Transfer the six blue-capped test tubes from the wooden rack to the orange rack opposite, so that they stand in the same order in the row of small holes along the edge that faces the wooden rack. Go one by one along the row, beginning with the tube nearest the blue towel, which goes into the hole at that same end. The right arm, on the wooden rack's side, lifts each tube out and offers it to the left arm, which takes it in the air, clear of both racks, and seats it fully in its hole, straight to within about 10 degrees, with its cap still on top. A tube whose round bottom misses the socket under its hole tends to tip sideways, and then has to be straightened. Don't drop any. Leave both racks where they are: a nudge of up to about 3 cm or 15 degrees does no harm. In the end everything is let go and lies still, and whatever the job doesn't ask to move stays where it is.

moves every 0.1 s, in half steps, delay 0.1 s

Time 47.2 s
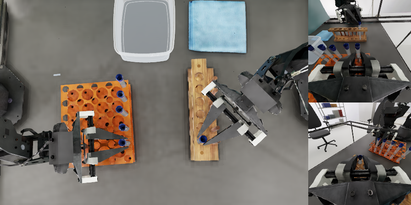C578 R520642257429526434432500573014 L479654255594532509508504400023

R507472494 L492498499
R507434494 L475492497
R505406491 L456488496
R505390493503496503490 L455444496
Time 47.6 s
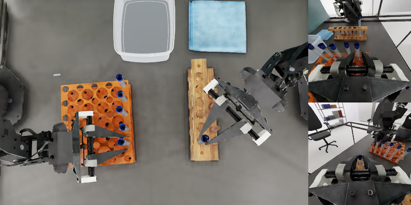C578 R520630257429526434433503574014 L475653255594533509508504400024

R505386493505496504490 L459404495
R478410485505496504490 L491370495495500496508
R450434479505496504490 L518356492491498496508
R418478469 L568390483487498495505
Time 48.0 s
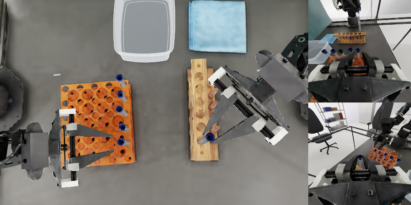C578 R514615255429525434432501573014 L475634253594532508507505400031

R396512465 L608428479486498492500
R411524470 L602462485490498494500
R434518477 L578474491493498495500
R466506487 L542478490495500496500
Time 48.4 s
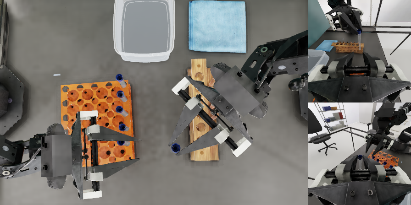C578 R501617251430526434432501573014 L490629251595531508509501400031

R486502491 L519482494
R496500494 L507484498
R498500493 L504482501
R498498493 L503482499
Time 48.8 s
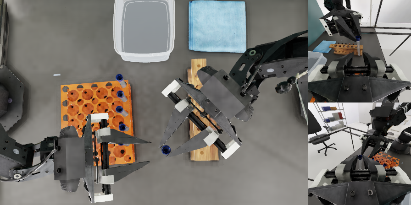C578 R499618251429526434432501573014 L492629250595531508509500400031

R500498494 L504484501
R500500494 L504484501
R500500494 L504484501
R500500494 L503484503
R500500494 L501484503
R500500494 L503482503
R500500494 L502482501
R500498494 L502484501
R501500492 L502482501
R500500494 L513482501495502496500
R500498494 L523482502495502496500
R500500494 L541482505493500495500
R500500494 L551478507494500493500
R501500492 L545480504493502495500
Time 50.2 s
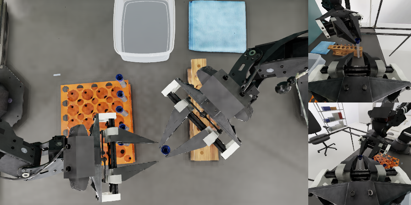C578 R499618251429526434432501573014 L497629250595531507508498400031

R500500494 L536480505495500496500
R500498494 L523478502495500496468
R500498496 L511478500498500495468
R501502496 L504478501498500495482
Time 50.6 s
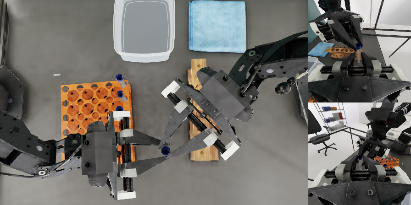C578 R499618251430526434432501573014 L502629250595531507508497400012

L503480503498500495489
L504478501498500495489
L503478503498500495489
R501498498500500500515 L505478504
R501498498499500502515 L504480501
R501498498499498502512 L504480501
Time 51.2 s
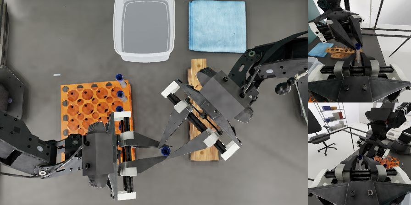C578 R499617250430526434432500573026 L502629250595531507508498400012

L503476503
R512502513 L503476503498500495490
R523502528501502498500 L502478501
R556496543 L485486499
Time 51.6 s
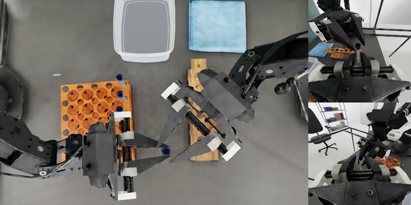C578 R500617251431525433430500572027 L502629250595531507508498400012

R586492550 L468494494499502497490
R604488548 L437504487
R611490545 L408504478501502498490
R592496533 L399510474
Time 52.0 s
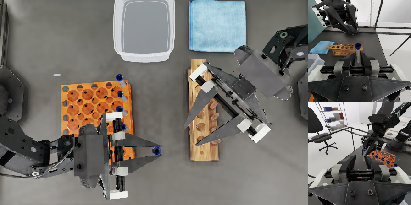C578 R516614259430525434431499573027 L493632249595532508508500400012

R569502522 L398518476
R538508512 L432522487499502497490
R519510505 L463524497
R509512504498500495500 L486514503
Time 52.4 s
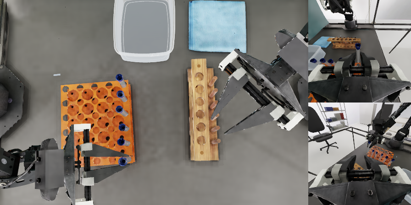C578 R524613262430525433431498572027 L481638246595531508508500400012

R507512503498502495500 L493504502
R507512505498502495500 L494496500
R505512504498502495500 L494494498
R505512504498502495500 L494494500
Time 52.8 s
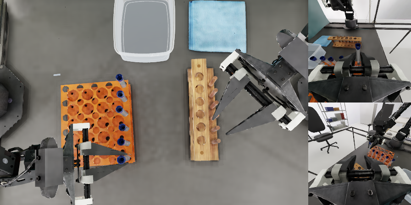C578 R524613262430525433431499572027 L481639247595531508508501400012

R506512502 L494494500
R505514504498502495500 L494496498
R505512504498502495500 L494496498
R505512504498502495500 L494496498
R505512504 L494494498
R505512504498502495500 L494494498
R505512504 L494494498
R505512504 L494494498
R505512504 L491506495
R505512504 L490516494
R503510503 L490536494
R502506501 L491548495
R502506501 L493552495
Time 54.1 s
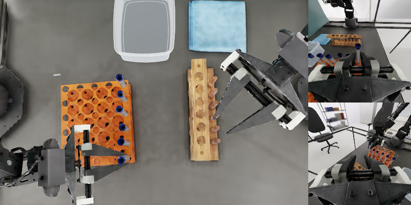C578 R524614262430525433431500572027 L480646246595531508509500400012

R502506501 L493554495
R502506501 L493542497
R502506501 L493528497
R502506501 L493510497
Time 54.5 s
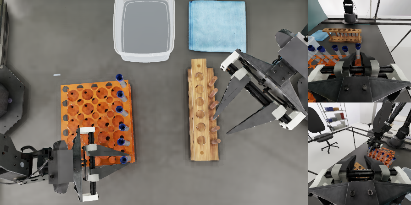C578 R524614262430525433431500572027 L480654246595531508509501400012

R501504503 L493498497
R499504502 L493496497500502500514
L492496499498502499514
L492496499498502499511
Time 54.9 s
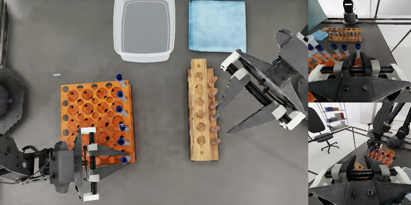C578 R524614262430525433431501573027 L480654246595530508508501400023

L493494497
L478490496
L461486496
L440460494
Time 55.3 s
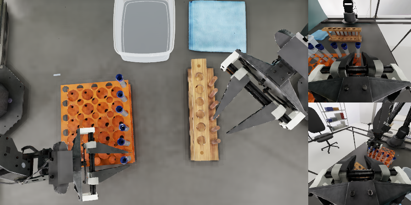C578 R524614262430526433431501573027 L477655246595531509508502400024

L429430494
L429404494
L431394495
L445412498
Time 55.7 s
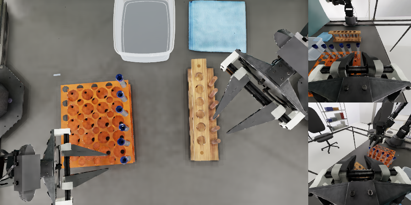C578 R524614262430526433431501573027 L465638244595530508508502400024

L458434499494500500500
L475468503
L489484502
L495492502
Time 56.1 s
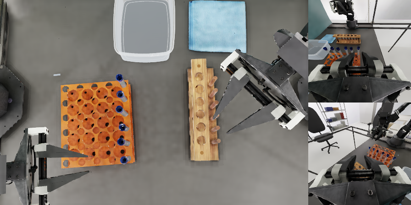C578 R524614262430526433431501573027 L462633244595530508508501400024

L496494500
L496494500
L496494499
L496494499
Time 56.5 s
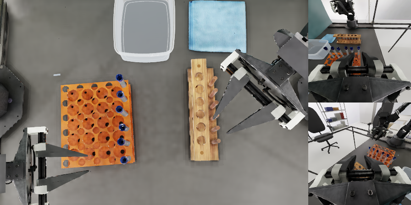C578 R524614262430526433431501573027 L462633244595530509509501400024

L496494499
L496494500
L496494499
L496494499
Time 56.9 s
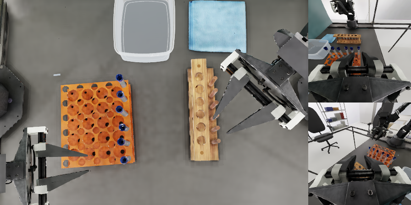C578 R524614262430526433431501573027 L462633244595530509509501400024

L497494497
L496494499
L496494499
L496494500
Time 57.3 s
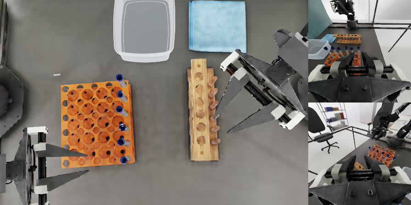C578 R524614262430526433431501573027 L462633244595530509509501400024

L496494499
L496494499
L496496500
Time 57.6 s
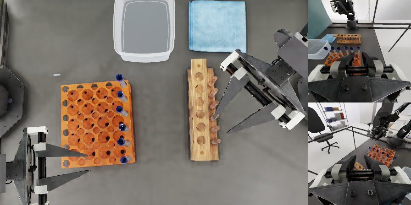C578 R524614262430526433431501573027 L462633244595530509509501400024

L496494499
L496494499
L496494499
L494494498
L496494499
done
